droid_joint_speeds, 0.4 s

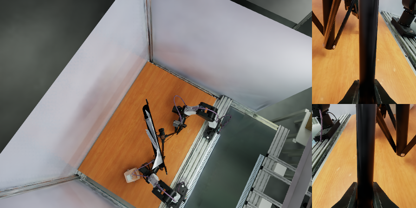R joints 6 109 45 -30 -76 -79, 241 -113 74, -12 97 -23, 96 6 -28, 12. L joints -8 109 39 -11 77 65, 239 103 65, -11 -97 -21, -96 5 27, 12. Camera 284 131 1734, 13 -21 -97, -86 -51 0

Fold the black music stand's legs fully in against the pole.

[0.07, 0.10, 0.05, 0.56, 0.02, 0.43, 1.00, -0.07, 0.17, 0.06, 0.64, -0.03, -0.45, 1.00]
